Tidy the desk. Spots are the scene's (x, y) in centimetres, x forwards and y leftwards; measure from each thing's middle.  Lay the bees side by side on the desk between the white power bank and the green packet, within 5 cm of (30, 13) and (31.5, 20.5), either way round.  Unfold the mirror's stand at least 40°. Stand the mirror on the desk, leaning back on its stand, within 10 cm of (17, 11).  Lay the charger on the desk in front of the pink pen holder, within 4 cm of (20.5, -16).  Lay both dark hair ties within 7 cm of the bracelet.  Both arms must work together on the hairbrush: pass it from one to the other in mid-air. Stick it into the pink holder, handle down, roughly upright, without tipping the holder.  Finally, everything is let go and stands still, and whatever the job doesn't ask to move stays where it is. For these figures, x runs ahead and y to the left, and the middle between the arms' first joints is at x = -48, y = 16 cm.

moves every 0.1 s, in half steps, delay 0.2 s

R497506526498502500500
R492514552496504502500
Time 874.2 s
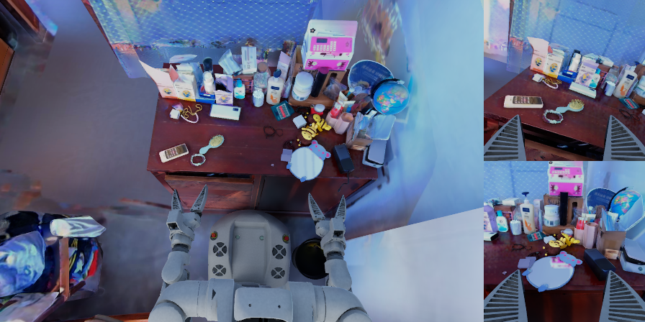C570 R580791318508537592600497493118e548749159 L444788326505535593596472506119e453748162

R488516593496508502492
R488518619496510502492
R486516637496510502491
R487516641496512502495
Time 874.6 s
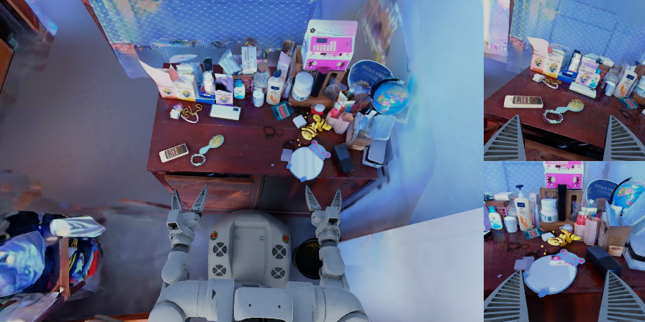C570 R578796330511542590599498489112e548764172 L444788326505535593596472506119e453748162

R485514643494516502492
R485516643490518504494
R485516643486524507492
R481516641484530509495
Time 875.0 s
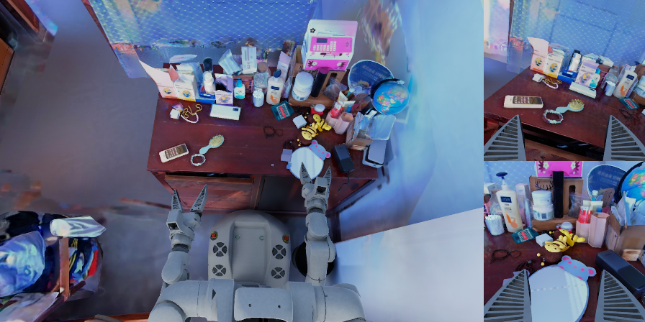C570 R575803356519548586598499479101e543782206 L444788326505535593596472506119e453748162

R472512633482532511493
R472510623481532513495e440428677
R474502593486522511500e482448631
R487492569492514504500
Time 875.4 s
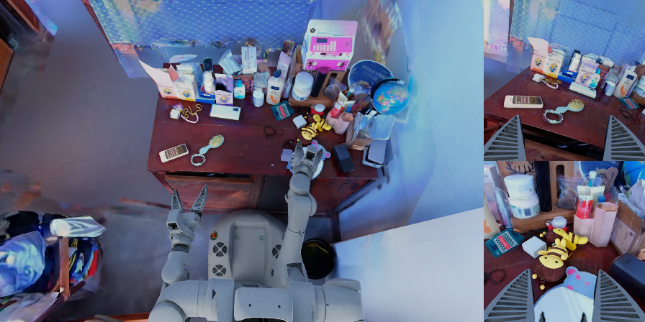C570 R573810381534560572591499458091e528778242 L444788326505535593596472506119e453748162

R496492536498508502500
R495490516
R498496504
hold
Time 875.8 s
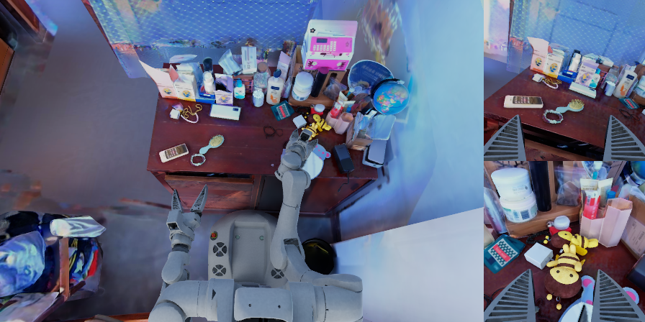C570 R571810392538565565587499450090e526771259 L444788326505535593596472506119e453748162

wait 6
R504518508
R509538514
R511552518
R511558520
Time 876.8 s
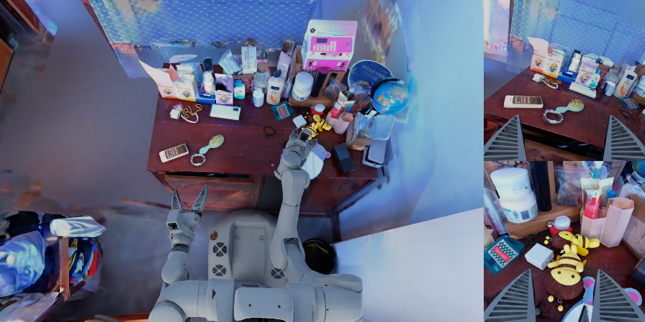C570 R571812393538565565586500449090e527771260 L444788326505535593596472506119e453748162

R511554516e538522504
R509542512e540522504
R518528507
R510520508
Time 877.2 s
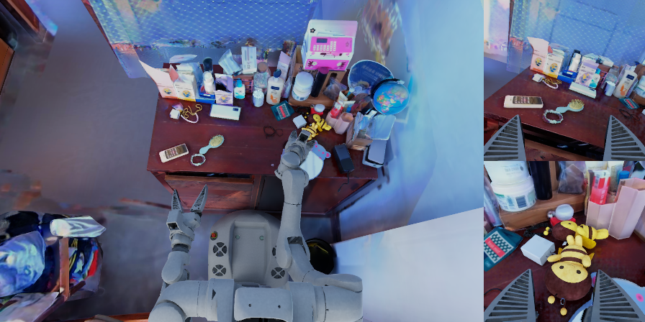C570 R572822397537566566586501450090e531774260 L444788326505535593596472506119e453748162

R502510506
R498502504
hold
hold
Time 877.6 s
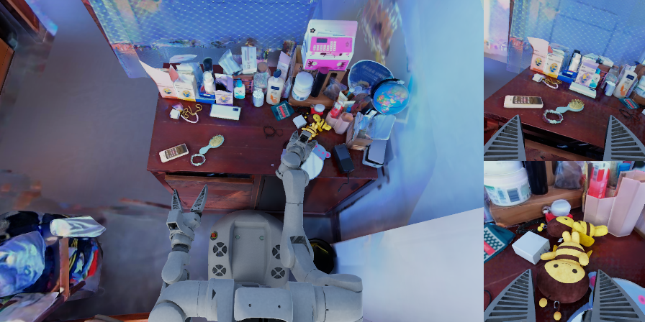C570 R574826398539565565586500449090e534775261 L444788326505535593596472506119e453748162

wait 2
R500500500500500500495
R500500500500500500495
R500500500500500500492
R500500500500500500492
R500500500500500500492
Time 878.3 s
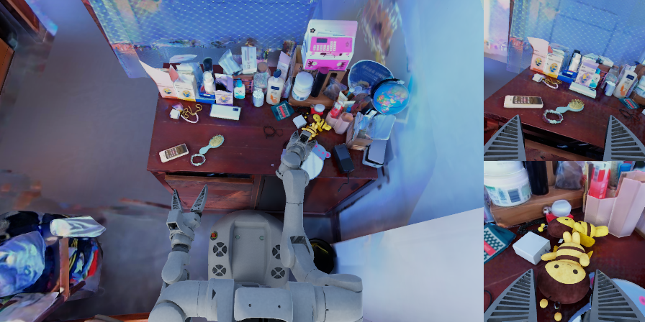C570 R574826398538565565586500449083e534775261 L444788326505535593596472506119e453748162

R500500500500500500492
R500500500500500500492
R500500500500500500492
R500500500500500500492
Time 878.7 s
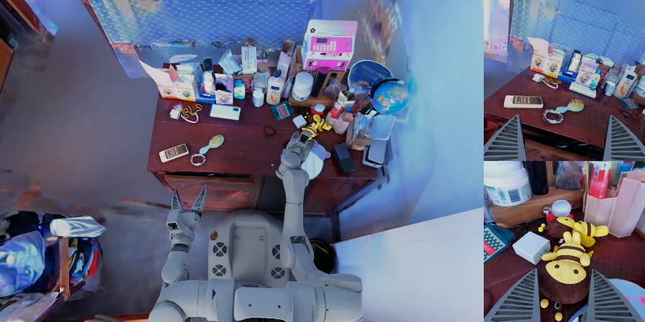C570 R574826398538565565586500449072e534775261 L444788326505535593596472506119e453748162

R500500500500500500495
R500500500500500500495
R494472492500500500506
R489444482
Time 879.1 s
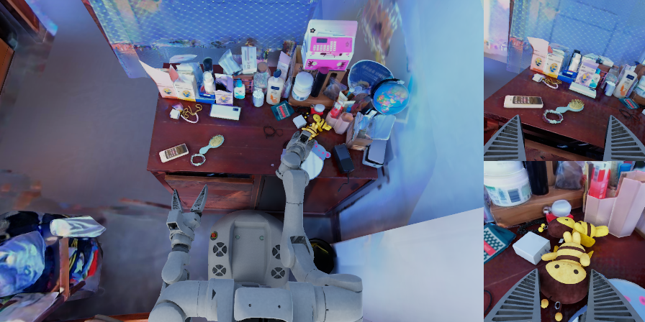C570 R574826398538565565586500449071e534775261 L444788326505535593596472506119e453748162

R485432477
R485434475
R489462482
R494488494
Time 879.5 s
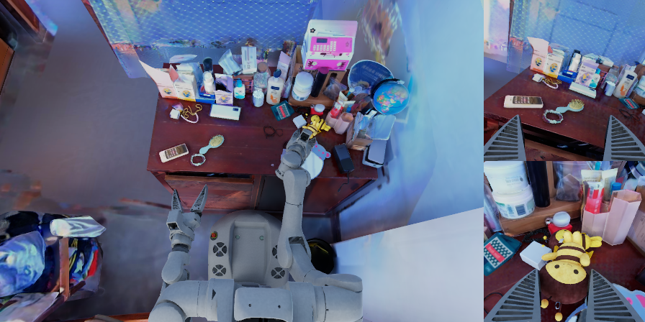C570 R572815395539565566586500449071e532774260 L444788326505535593596472506119e453748162

R500502496
R500502496
R500502496
R500502496
R500502496
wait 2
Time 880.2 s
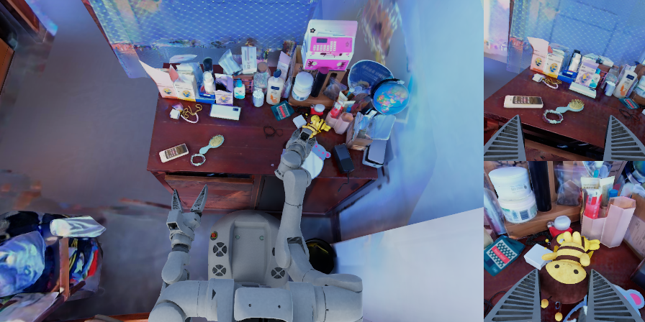C570 R571812394538565566586500449071e530773260 L444788326505535593596472506119e453748162

hold
R472502509500490500500
R445502521500482500500
R412506536500470498500
R388506545502460498500
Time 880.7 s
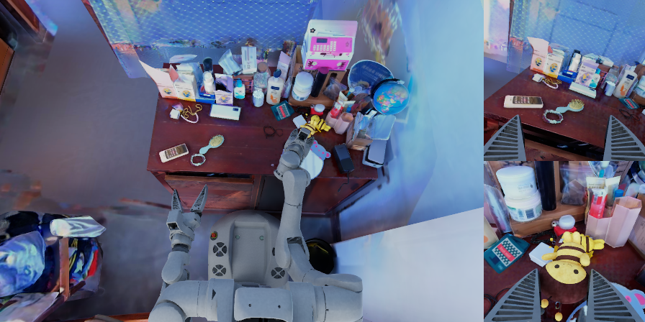C570 R567812395535565567588500453071e531773260 L444788326505535593596472506119e453748162

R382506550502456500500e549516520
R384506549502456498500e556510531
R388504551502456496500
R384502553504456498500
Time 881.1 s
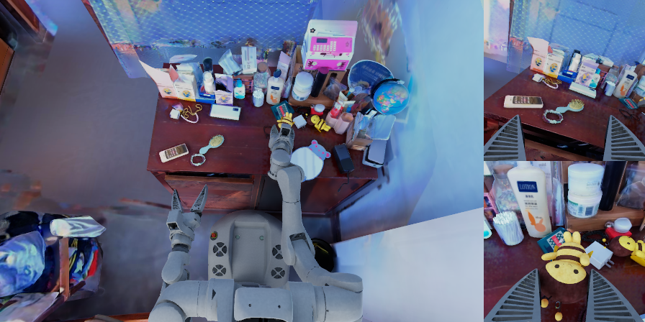C570 R542813404514565575598501481071e536775263 L444788326505535593596472506119e453748162

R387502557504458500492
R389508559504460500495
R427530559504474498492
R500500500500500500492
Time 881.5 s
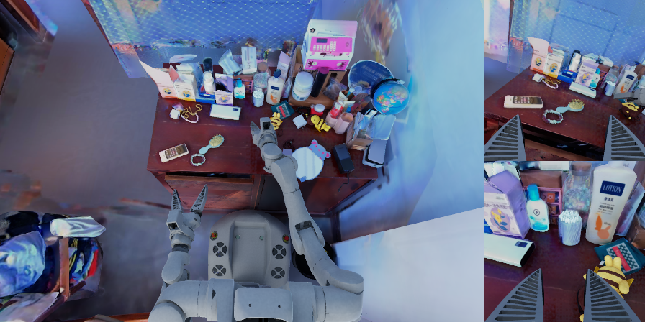C570 R515815413489564576599500514060e544774271 L444788326505535593596472506119e453748162

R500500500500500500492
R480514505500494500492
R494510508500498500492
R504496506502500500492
